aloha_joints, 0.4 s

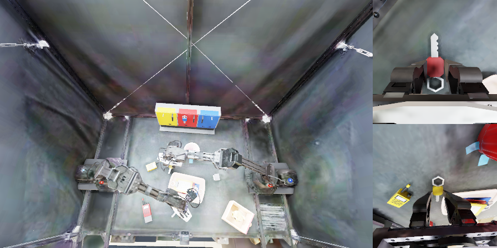R joints -9 53 -44 8 81 94, 60 99 33, -14 2 -99, -24 -97 2, 27. L joints -20 35 -4 -10 62 -61, -193 47 13, -12 12 -99, 70 71 0, 27. Camera -177 9 1139, 44 0 -90, 2 -100 1
[-0.354, 0.612, -0.065, -0.182, 1.083, -1.061, 0.40, -0.165, 0.927, -0.775, 0.145, 1.416, 1.635, 0.41]

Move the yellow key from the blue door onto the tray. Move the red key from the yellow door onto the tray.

[-0.355, 0.619, -0.074, -0.185, 1.084, -1.059, 0.00, -0.176, 0.964, -0.765, 0.177, 1.337, 1.610, 0.00]
